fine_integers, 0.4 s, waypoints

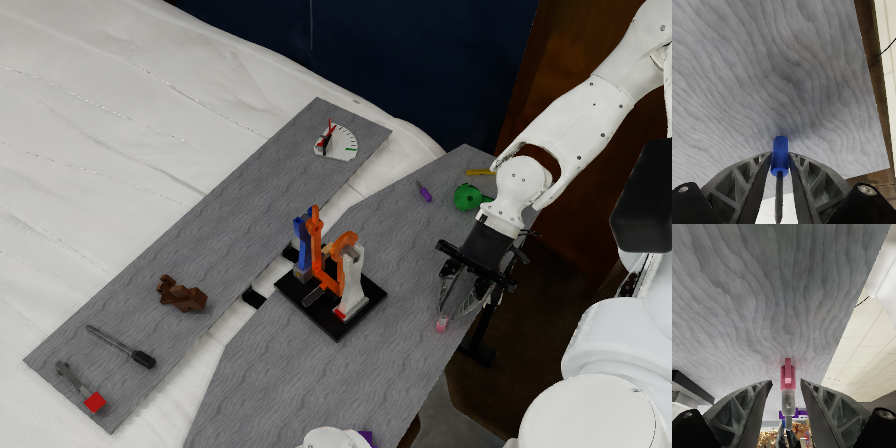R 236 -80 175, 6 70 -71, -100 8 -1, 30. L 272 404 171, 20 35 -91, -88 48 -1, 13. Camera 108 450 1038, 36 -52 -78, -82 -57 0
23613,-7967,17520,-16849,18095,6871,3031,27227,40391,17077,-14185,23755,2912,1298

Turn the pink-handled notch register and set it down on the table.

23233,-5845,15391,-17007,18039,7053,2559,27233,40391,17082,-14184,23754,2895,0
